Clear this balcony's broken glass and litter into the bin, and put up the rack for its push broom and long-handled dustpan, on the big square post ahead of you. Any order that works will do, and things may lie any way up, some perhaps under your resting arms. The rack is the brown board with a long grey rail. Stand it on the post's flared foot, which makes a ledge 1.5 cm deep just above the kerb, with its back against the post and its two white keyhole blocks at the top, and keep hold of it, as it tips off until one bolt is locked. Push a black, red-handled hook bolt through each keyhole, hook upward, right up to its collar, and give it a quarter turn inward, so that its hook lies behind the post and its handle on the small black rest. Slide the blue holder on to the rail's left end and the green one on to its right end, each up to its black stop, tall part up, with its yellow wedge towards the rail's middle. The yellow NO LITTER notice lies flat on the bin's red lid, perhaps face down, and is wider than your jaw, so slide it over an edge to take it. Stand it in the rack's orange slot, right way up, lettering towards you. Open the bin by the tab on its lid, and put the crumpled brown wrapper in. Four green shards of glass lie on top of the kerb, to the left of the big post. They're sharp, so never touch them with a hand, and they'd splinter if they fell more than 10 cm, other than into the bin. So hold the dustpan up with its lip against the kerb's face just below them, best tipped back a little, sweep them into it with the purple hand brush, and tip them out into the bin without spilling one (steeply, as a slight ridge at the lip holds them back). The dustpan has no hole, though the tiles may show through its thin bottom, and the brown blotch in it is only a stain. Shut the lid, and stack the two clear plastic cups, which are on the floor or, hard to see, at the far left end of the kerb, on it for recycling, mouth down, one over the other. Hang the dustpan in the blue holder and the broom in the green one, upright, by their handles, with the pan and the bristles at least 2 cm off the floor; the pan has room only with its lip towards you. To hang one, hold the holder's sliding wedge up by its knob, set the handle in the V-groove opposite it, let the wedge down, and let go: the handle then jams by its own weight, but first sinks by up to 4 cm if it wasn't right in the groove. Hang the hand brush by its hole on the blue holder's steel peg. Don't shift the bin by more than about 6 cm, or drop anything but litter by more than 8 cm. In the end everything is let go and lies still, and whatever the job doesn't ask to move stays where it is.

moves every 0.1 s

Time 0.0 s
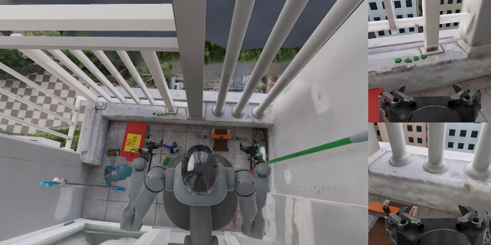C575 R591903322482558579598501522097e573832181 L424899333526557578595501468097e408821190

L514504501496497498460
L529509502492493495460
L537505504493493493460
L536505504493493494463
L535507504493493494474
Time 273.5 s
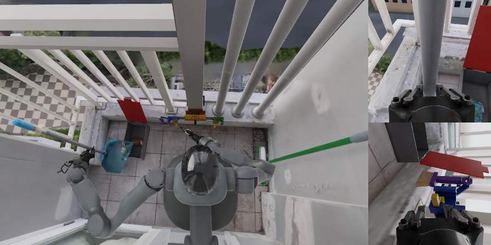C575 R470888343425533557472406518036e605847258 L316860306487572568599504515023e385777192

L507494538502492499490
L506495535501490499490
L508493536501492499490
L507493524501496499490e491490510
L506493518501497500490e491482509
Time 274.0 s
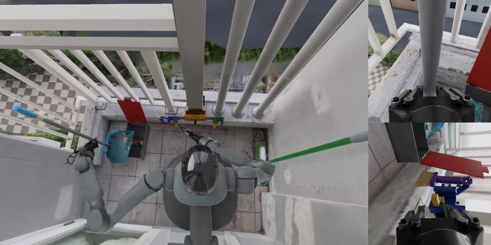C575 R470888343425533557472406518036e605847258 L318859321477572566595501531023e381780197

L504493514500495501490
L508492517501496500490
L508491517501498499490e493487508
L505491514501498500490e492480510
L502493511501498501490
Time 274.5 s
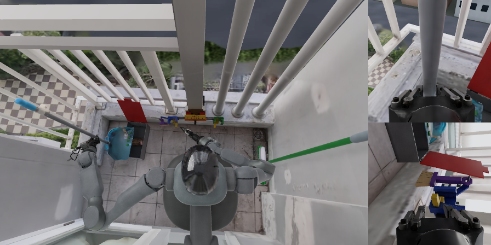C575 R470888343425533557472406518036e605847258 L320857326473572564592501538023e378774200

L503494510501498500490
L504493511
L504492512501498500490e495490507
L502493510e496488507
L502495507
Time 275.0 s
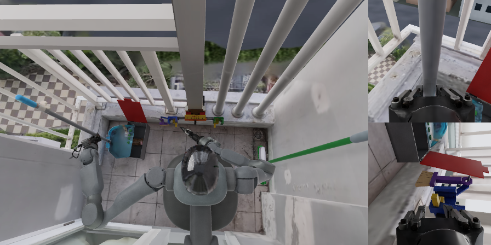C575 R470888343425533557472406518036e605847258 L321856329471573562591501541023e377772202

L500495504
L500494504
L500495504
L500495504
L500495503
L500495503
L500495504
L500495504
L500495504
L500495504
L500495504
L501497503
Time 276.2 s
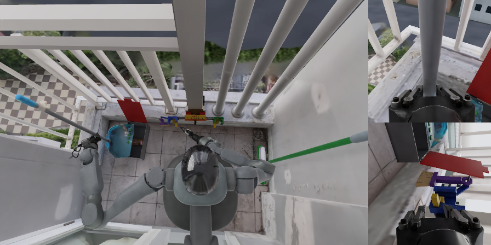C575 R470888343425533557472406518036e605847258 L321856329471572563591501541023e377771202

L501498502
hold
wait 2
L509495501502499505490
L518492501503498510490
L532492499503500512490
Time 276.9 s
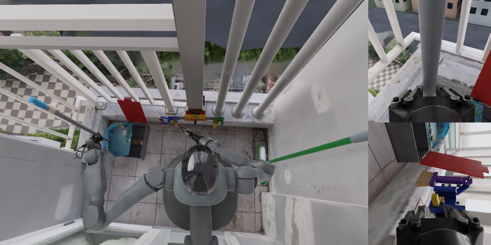C575 R470888343425533557472406518036e605847258 L325853330462567564590509544023e379772199

L538492499502501513490
L540493498501501513490
L542493499501501513490
L541493497501501513490e509510490
L542494497501501512490e507512492
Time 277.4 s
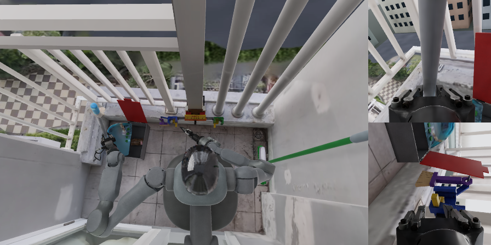C575 R470888343425533557472406518036e605847258 L342848328446553565584531544023e383773194

L527496499501501507490
L528497500501502507490
L530495497502500512490
L528499499501501507490
L530501500500502506490
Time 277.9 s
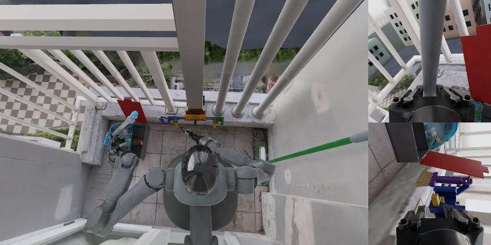C575 R470888343425533557472406518036e605847258 L354846327439542567578543545023e381775196

L530498497501500512490
L527501500501501507490
L528505500500502507490e487514519
L529502497501500513490e482524530
L539507499501501513490
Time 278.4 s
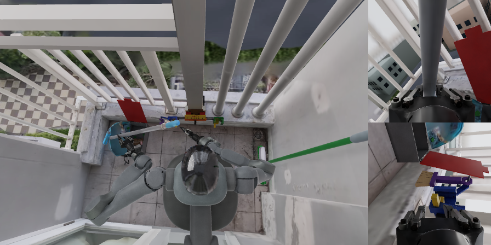C575 R470888343425533557472406518036e605847258 L368845325431527567568557547023e375784207

L539510498500501512490
L537512498500501513490e516566499
L535514497500501514490e541579471
L531519494500499511490
L525517496500500510490
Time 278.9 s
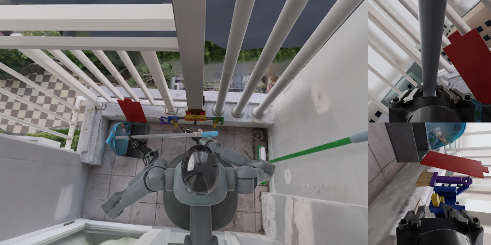C575 R470888343425533557472406518036e605847258 L385850324428509569553571547023e382812209

L520512498501500509490e531534488
L511508498500500505490e526521485
L509507498499500503490
L509504498500500505490
L510505499501500505490e524517489
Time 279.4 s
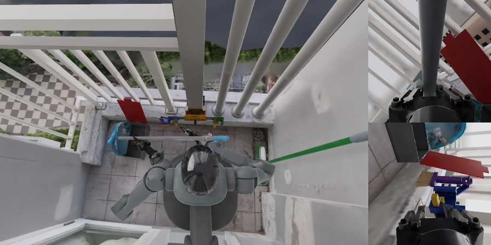C575 R470888343425533557472406518036e605847258 L391853323428501569547575547023e393822205

L509505499500500504490e528516485
L506505497500499503490
L506503498500499504490
L507503500500500504490e522511490
L508503500500500503490e527510486
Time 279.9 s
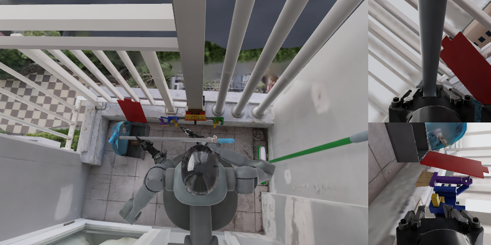C575 R470888343425533557472406518036e605847258 L395855323428497569542577548023e403828200

L503503497
L501501499
Le507501496
L501498500e507501496
hold
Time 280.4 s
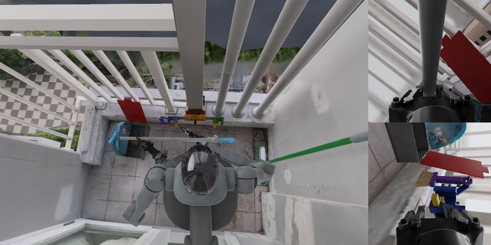C575 R470888343425533557472406518036e605847258 L395856323427496568541578548023e407828196

hold
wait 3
L484484501500500493490
L467469503499500485490
L463463505500500484490e489466480
L468470505501500486490e496471482
